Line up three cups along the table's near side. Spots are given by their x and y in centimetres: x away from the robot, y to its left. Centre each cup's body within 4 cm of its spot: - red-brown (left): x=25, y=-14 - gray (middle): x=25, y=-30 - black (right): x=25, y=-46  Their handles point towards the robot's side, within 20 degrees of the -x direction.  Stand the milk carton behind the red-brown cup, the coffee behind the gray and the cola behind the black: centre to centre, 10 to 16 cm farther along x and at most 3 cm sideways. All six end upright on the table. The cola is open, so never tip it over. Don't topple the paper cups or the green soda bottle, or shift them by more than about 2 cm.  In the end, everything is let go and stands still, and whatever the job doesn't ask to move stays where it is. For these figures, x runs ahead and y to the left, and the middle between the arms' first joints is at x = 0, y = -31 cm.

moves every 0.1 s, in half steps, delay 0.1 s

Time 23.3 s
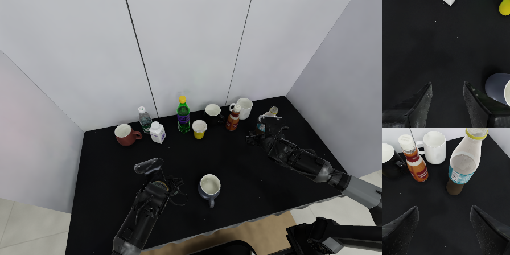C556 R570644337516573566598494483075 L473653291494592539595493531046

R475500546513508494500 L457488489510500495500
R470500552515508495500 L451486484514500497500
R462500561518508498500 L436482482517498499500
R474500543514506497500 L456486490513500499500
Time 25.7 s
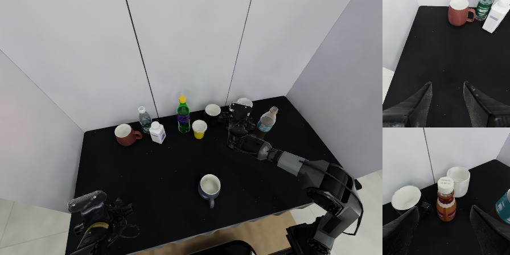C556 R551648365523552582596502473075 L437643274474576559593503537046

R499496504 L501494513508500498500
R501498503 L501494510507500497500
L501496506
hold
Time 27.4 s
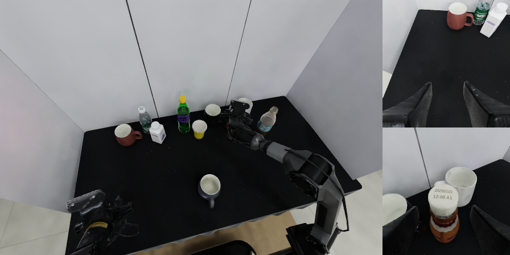C556 R556660381524551582596500472075 L437642276475574562593500537046

R500502512502496501460
R498500506502498501460
R498500503502498501460
R499500502502498501464
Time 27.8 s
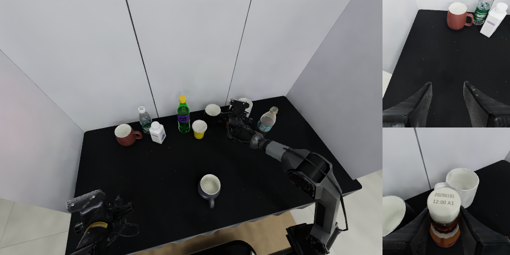C556 R556661382524551583596500472037 L437642276475574562593500537046

R499500502499498502464
R499482502499498502464
R502464501
R506426499
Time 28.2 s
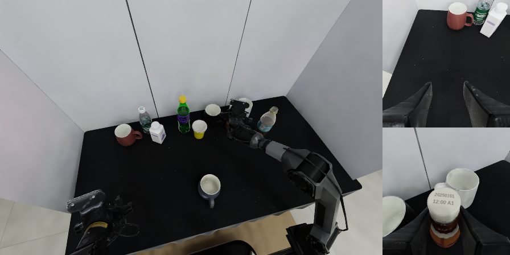C556 R556661383523551583596500473037 L437642276475574562593500537046

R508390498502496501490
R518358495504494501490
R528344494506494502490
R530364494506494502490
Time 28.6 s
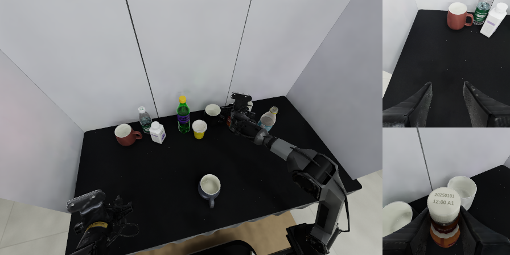C556 R557647383521552583597500476037 L437642276475574562593500537046

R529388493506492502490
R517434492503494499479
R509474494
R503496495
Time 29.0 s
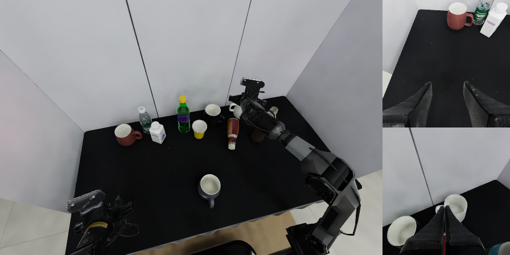C556 R560632383518549585598501478000 L437642276475574562593500537046

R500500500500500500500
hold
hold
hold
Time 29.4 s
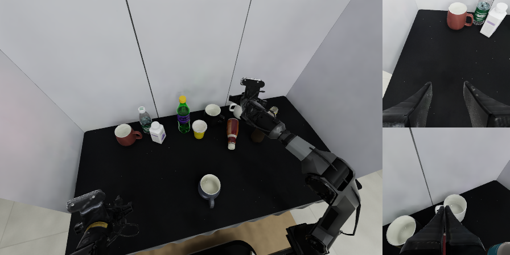C556 R560632383518549585598501479000 L437642276475574562593500537046

hold
R498504496497496493500
R496508492494492487500
R492516487490484475514
R490522482488478463507
R488524478487474458508
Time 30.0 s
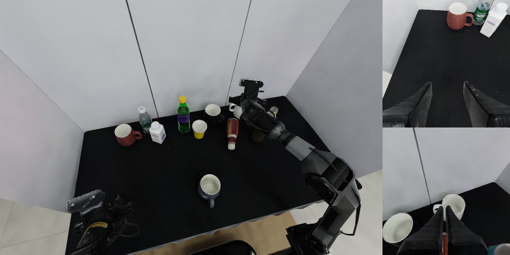C556 R560635382519551584598490484009 L437642276475574562593500537046

R487520477487472458500
R487516477487472458509
R485516476487470458507
R486516474487470458510
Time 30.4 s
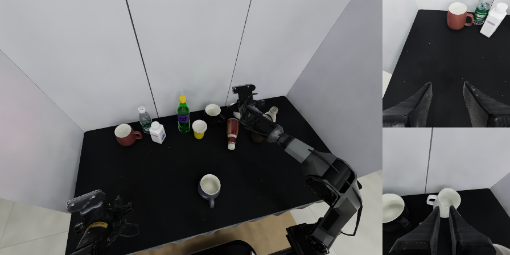C556 R559639379519553583594467499016 L437642276475574562593500537046

R486518474487470458507
R486518474487470458509
R487518477489470459506
R488518475489470459510
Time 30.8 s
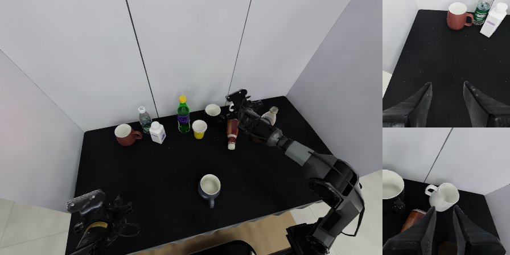C556 R557642375519555581583447517027 L437642276475574562593500537046

R488518475489470459507
R488518475489468459510
R485518476487468461507
R485518476487468461510
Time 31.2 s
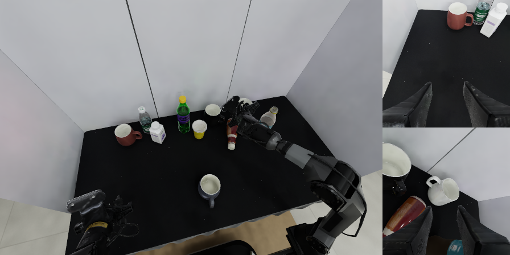C556 R556646372519557580568434531038 L437642276475574562593500537046

R486518474487468461507
R486520474487468461510
R488520475487468461507
R488520475487468461509
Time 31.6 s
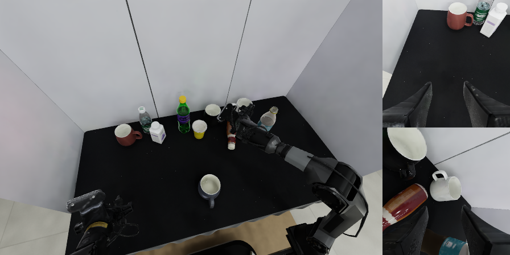C556 R555650368518559579543423547051 L437642276475574562593500537046

R489518473489466462507
R489518473489466462510
R489518473489466462507
R488518475489468462510
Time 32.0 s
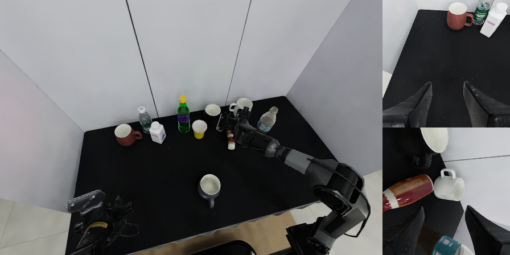C556 R554654365518561578517420558063 L437642276475574562593500537046

R489520473489466462507
R489520473489466462508
R489520473489466462505
R489520473489466462500
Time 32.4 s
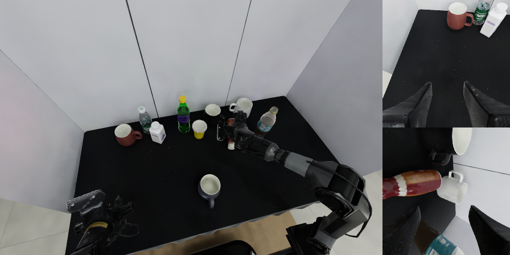C556 R553657362517562577493423563072 L437642276475574562593500537046

R489520473489466462500
R491522473489466462500
R491522473488466463500
R491520473488466463500
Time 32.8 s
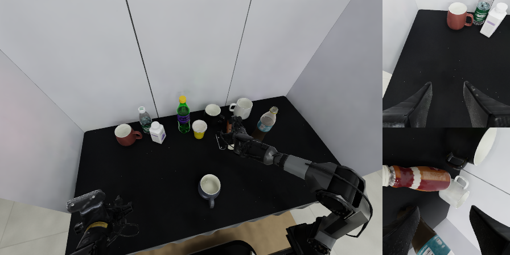C556 R552661358517563576466432565073 L437642276475574562593500537046

R490520472488466463500
R490522472488464463500
R491522473488464463500
R491522473488464463500
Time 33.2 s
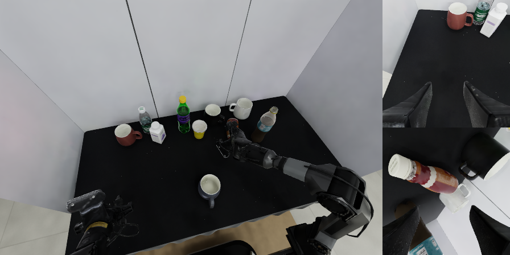C556 R552664354517565574443445561073 L437642276475574562593500537046

R491522473491464463500
R493522471491464463500
R493522471490464465500
R493522471490464465500
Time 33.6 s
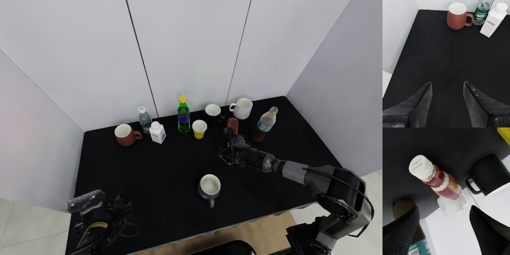C556 R551669350516566573421464549073 L437642276475574562593500537046

R493522471488464463500
R493522474490466465500
R494518477491470470500
R495518478492474476500
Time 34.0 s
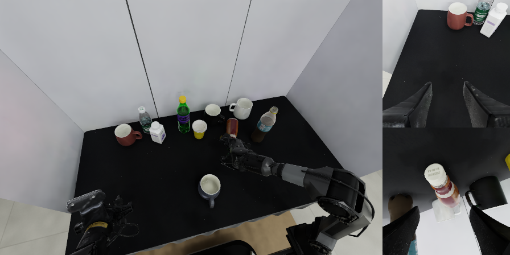C556 R550672347515567573409480537073 L437642276475574562593500537046

R497514483494482484500
R498512484495482485500
R497512483495482482500
R498514482494480480500
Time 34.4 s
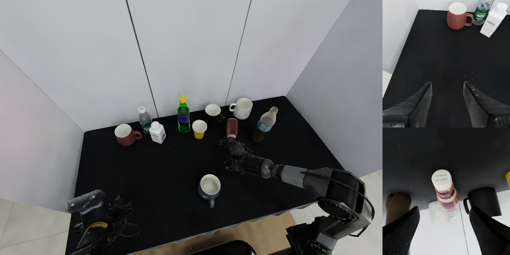C556 R550674345514568572404490528073 L437642276475574562593500537046

R497512483495480482500
R499510487496486488500
R499506490497492493500
R498502492498496496500
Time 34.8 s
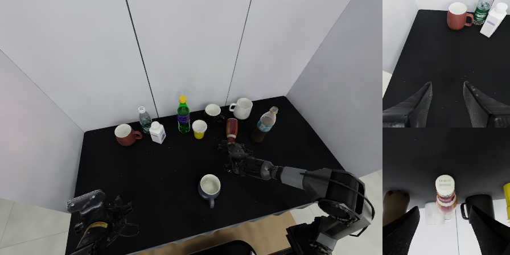C556 R550675344514568572402498520073 L437642276475574562593500537046

R498502492
R497502493
R500502493
R501502496
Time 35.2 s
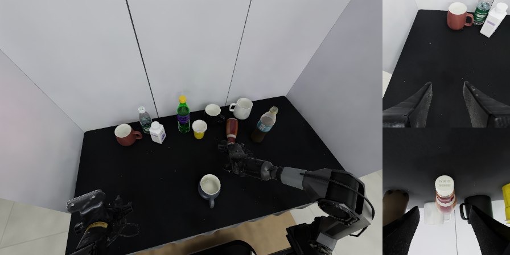C556 R549675343513568572402499519073 L437642276475574562593500537046

R501502496
R502502497
hold
hold
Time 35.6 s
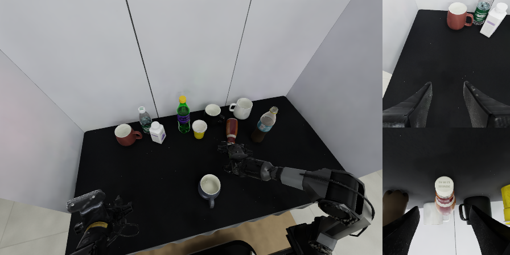C556 R549676343513568572402500518073 L437642276475574562593500537046

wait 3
R504516519
R507534540500498500500
R508552558
R507562569
R502546556
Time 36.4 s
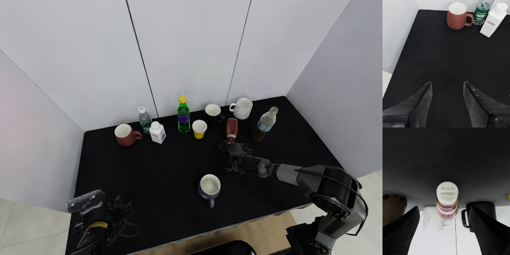C556 R551683349514569571402502518073 L437642276475574562593500537046

R499528542
R495518533
R494512524502498504460
R495508518502500504460
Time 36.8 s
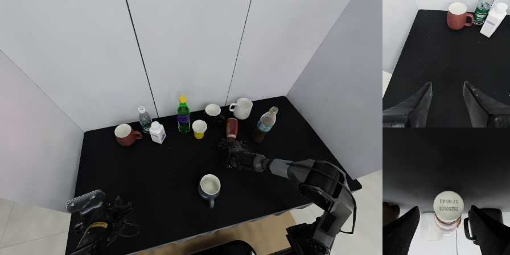C556 R552687353513569571402501517060 L437642276475574562593500537046

R494504513502500504460
R495502511503500502460
R495502511502500501464
R496502509502500501464
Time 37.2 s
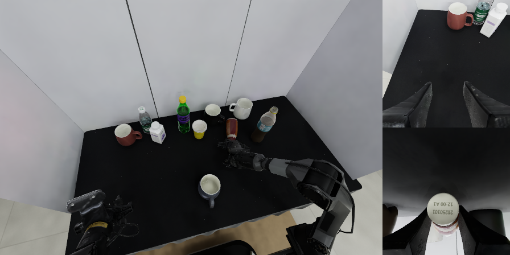C556 R552687354513569571402501517037 L437642276475574562593500537046

R497476508502500501464
R499448504
R501424503
R501400503
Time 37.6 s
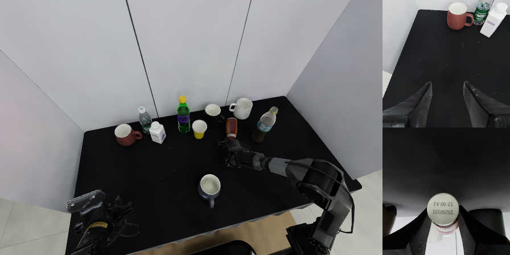C556 R551686354513570570402501517037 L437642276475574562593500537046

R503414507
R504438505
R503462502
R503472502
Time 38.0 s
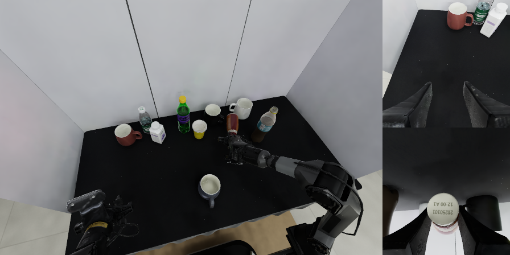C556 R551678354513570570402501517037 L437642276475574562593500537046

R502472504
R502470504
R501474503
R499482504
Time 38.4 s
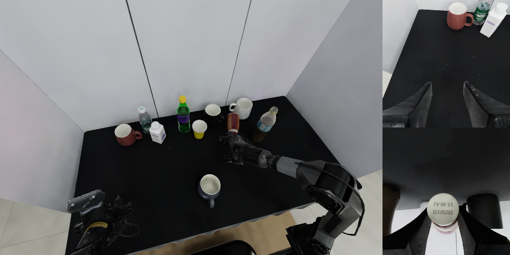C556 R552675355513569571402500518037 L437642276475574562593500537046

R499492502
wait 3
R499498497498504506490 L499498504
R502496494498510511490 L498496506
R502496487496520524490 L495494516497500498500
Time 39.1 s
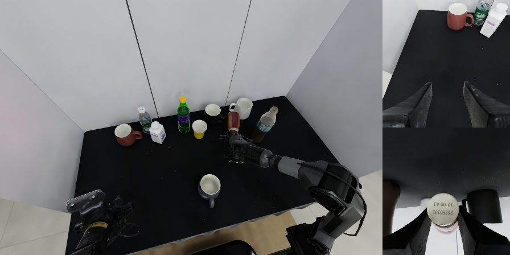C556 R552674355513569571402499519037 L437642276475574563593500537046

R500494481495528533490 L492492523
R497494479494532539490 L487494534493500496500
R495496475493534541490 L485498541490500493500
R490496475493534541490 L484500547489500495500
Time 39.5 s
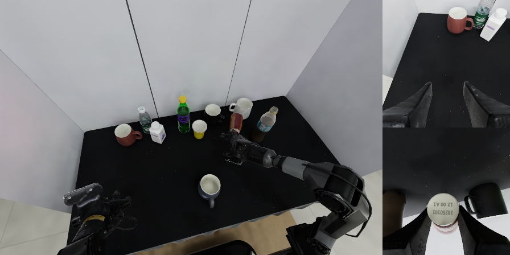C556 R551672352511573567408482534037 L435639281476575561593500537046

R488494475493532541490 L484500549489500495500
R483492475493532541490 L486502551490500493500
R476488475491530542490 L483504551490500493500
R470486473493530543490 L483504551491502496500
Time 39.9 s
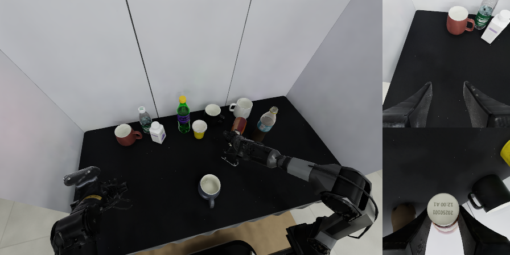C556 R550671349508577563419467549037 L432639289478579557593499537046

R464484474492528545490 L483504551491502496500
R460482474492528545490 L485506552491502496500
R455480473492528545490 L485506552492502497500
R453476474492526545490 L487508553493502496500
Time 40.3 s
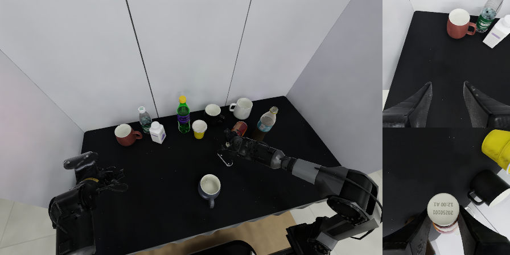C556 R546668344500581559441452565037 L428639298480582554593498537046

R448474473491526547490 L485510552493500496500
R448472473491524547490 L487510553494500498500
R445472474490524548490 L488512552494500498500
R443472474490522548490 L487512553
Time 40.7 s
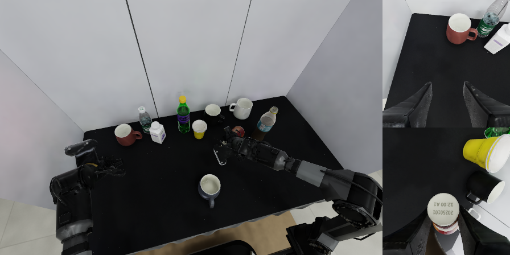C556 R540664340492582556460445574037 L425640306481583552593498537046

R437470476490522551490 L485512552494502498500
R436468477490522551490 L483514551
R436466477488522552490 L485516552
R438466478486522551490 L483516551
